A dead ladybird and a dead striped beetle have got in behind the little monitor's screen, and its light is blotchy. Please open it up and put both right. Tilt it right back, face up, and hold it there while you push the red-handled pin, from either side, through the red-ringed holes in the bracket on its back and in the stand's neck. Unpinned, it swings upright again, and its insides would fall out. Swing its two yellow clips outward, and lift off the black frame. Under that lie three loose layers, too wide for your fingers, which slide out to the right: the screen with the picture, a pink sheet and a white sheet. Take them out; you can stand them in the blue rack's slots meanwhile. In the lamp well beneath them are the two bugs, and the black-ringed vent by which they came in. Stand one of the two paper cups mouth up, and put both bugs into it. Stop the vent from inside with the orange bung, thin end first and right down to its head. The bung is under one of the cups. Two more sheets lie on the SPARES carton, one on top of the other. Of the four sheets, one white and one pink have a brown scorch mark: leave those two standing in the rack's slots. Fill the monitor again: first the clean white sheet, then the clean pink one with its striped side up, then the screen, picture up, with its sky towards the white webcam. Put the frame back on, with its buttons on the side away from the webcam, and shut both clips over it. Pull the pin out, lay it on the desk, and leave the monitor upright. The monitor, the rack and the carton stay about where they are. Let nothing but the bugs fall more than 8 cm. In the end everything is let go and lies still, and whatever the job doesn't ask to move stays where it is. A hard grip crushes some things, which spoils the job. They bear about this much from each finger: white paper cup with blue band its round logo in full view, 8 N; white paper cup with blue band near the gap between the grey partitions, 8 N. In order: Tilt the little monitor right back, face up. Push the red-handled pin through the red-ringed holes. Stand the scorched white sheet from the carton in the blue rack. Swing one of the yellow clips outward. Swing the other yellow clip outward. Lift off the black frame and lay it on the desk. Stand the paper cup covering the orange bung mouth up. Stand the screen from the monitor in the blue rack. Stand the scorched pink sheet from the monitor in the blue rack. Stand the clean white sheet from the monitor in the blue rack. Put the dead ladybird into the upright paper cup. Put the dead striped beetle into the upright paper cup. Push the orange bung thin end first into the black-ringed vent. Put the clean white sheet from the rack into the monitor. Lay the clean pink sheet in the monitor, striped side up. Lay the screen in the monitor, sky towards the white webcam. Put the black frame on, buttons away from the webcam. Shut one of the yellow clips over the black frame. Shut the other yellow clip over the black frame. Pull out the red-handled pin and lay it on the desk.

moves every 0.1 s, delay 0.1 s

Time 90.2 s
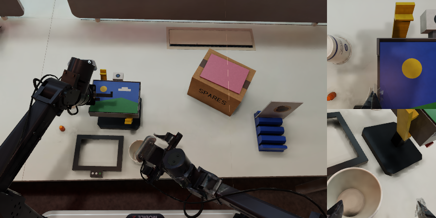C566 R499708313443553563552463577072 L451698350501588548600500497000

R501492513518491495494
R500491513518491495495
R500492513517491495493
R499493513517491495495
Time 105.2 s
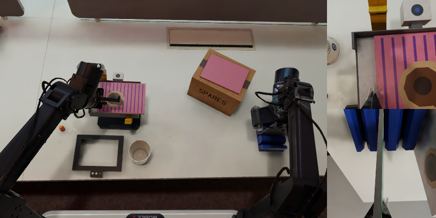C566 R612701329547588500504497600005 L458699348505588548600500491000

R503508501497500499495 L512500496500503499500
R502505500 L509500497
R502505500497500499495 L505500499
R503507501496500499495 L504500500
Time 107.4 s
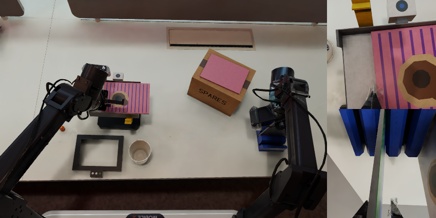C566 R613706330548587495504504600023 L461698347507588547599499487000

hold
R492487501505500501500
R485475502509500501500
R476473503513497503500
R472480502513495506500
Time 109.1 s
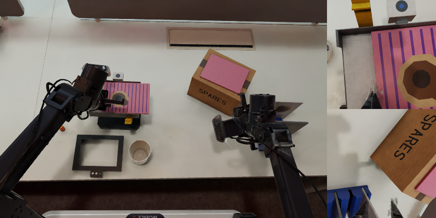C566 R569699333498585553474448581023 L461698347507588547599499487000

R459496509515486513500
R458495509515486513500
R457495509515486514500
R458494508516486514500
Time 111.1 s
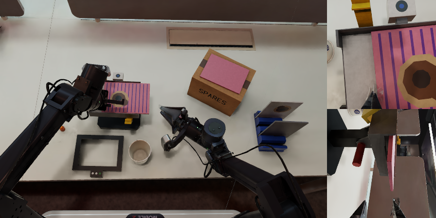C566 R508702339419511557493401510027 L461698347507588547599499487000

R489492498505495505500
R489492498505495504500
R490492498505495504500
R491492498505496504500
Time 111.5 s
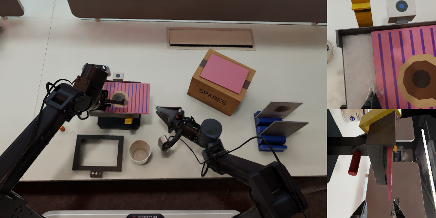C566 R505702339416507554496400506027 L461698347507588547599499487000

R494492498504497504500
R496493497503498503500
R498493497503498502500
R498494497502498501500
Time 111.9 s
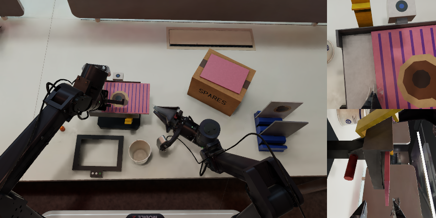C566 R503701339415504553498400504027 L461698347507588547599499487000

R499495498
R499495498
R498494498502498501500
R498494497502498501500
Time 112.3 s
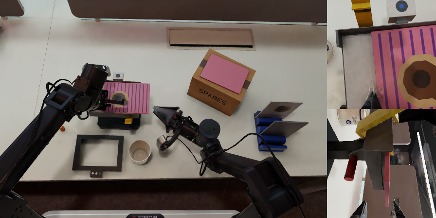C566 R503702339415504553498400504027 L461698347507588547599499487000

R499494497502498502500
R499495497
R499494497502499501500
R499495497
R499496498
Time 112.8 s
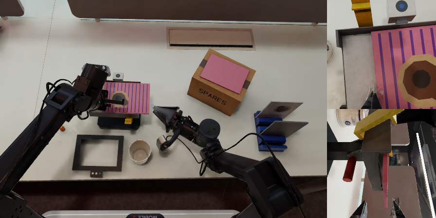C566 R503701339415504552498400504027 L461698347507588547599499487000

R499496498
R500495498
R493495502
R487495506502499502500
R486496507
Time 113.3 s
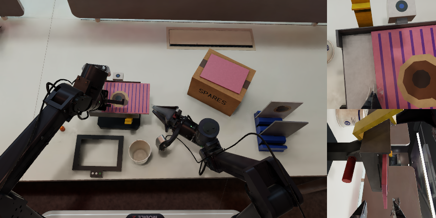C566 R502701340415504552498400504027 L461698347507588547599499487000

R490495505
R491493504502499502500
R492494503
R493496503
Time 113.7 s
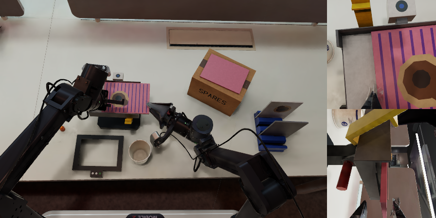C566 R498701342415503552499400503027 L461698347507588547599499487000

R493496503
R492496503
R493496502
R496496501
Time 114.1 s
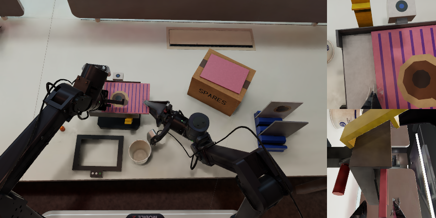C566 R495701344415503552499400503027 L461698347507588547599499487000

R498496499
R499496499501500501473
R499496499501500501473
R499496498502499501486
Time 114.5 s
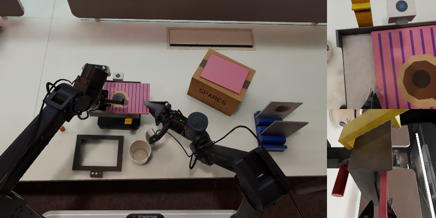C566 R495700344415502552500400502005 L461698347507588548599499487000

hold
R499500498
R499500498
R499500498
R499500498
R499500498
R499500498
R499500498
R499500498
R499500498
R505493499
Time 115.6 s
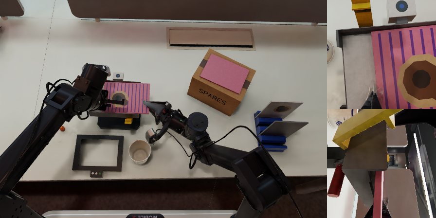C566 R495700344415501552500400502005 L461698347507588548599499487000

R511487499
R520479497499500499495
R526473496500501499496
R527471491498504497495
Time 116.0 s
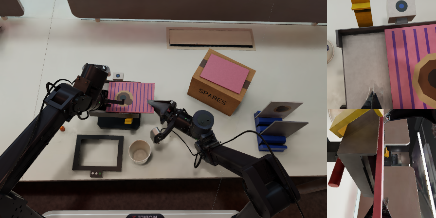C566 R501695344415504553498400505005 L461698347507588547599499487000

R525476486495508495495
R523480484493510493495 L496496501500495500500
R522484485492511492495 L492491503500489501500
R520486486492510492495 L478496507499491502500
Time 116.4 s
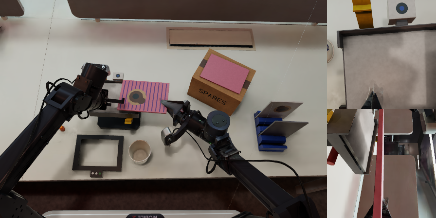C566 R511688338423517561490402515005 L460696348505588548600499492000

R519484487493510492495 L466503510499495502500
R513487492496507495496 L473505508
R512488493496506496495 L489507503
R513488492496507495495 L500510500
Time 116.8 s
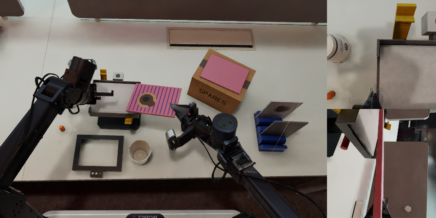C566 R517685334432530567483405526005 L452698351501588547600500498000

R515483491496508494496 L499507500
R516484492495509494495
R518488492494510494495
R518490492493510493495
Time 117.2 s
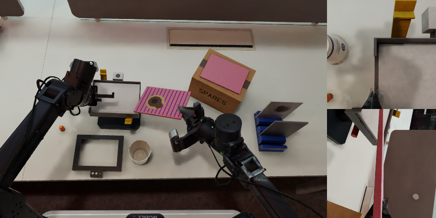C566 R522682331441540570478409534005 L452700351501588547600500497000

R518491492492511493495
R519491493492512493495
R520493493492512493495
R521494494492512493495
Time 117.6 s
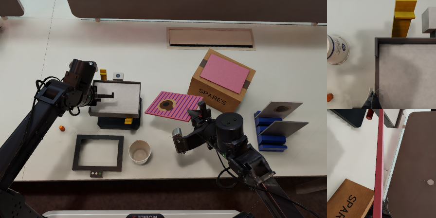C566 R530680328459556572472417549005 L452700351502588547600500497000

R521497495491513492495
R521497495491514491496
R522499496491515491495
R523500496490515491495
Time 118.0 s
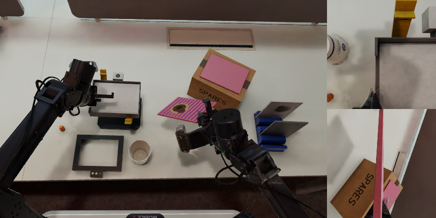C566 R536680326476568569471427562005 L452700351502588547600500497000

R524501496490515490495
R525502496490516490495
R525503498490516490495
R526503499490515490495
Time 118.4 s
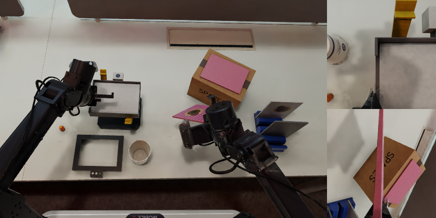C566 R546682325501581559475443578005 L452700351502588547600500497000

R525503500491514490495
R526503500492514490496
R525503501493513491495
R525503502493512492495
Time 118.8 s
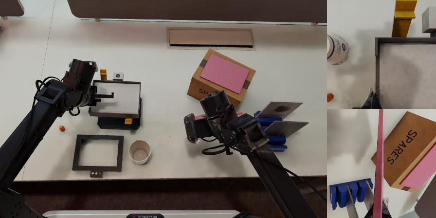C566 R553685325518586548480455587005 L452700351502588547600500497000

R524504504494511492495
R524505505495510492495
R523504506495509493495
R523504508496509493496
